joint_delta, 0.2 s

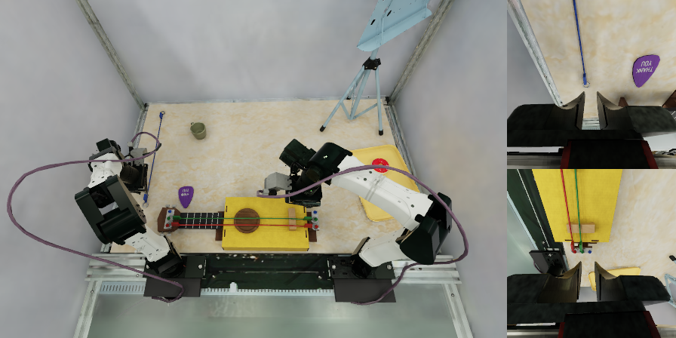R joints 49 80 76 -76 -6 -40, 165 -127 182, 0 20 -98, 100 -2 0, 25. L joints 31 92 63 -49 10 32, 257 453 74, 25 -4 -97, -3 -100 4, 24. Camera -162 0 960, 50 4 -87, 1 -100 -4

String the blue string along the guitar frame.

R500500500500500500501 L509514499530476473501
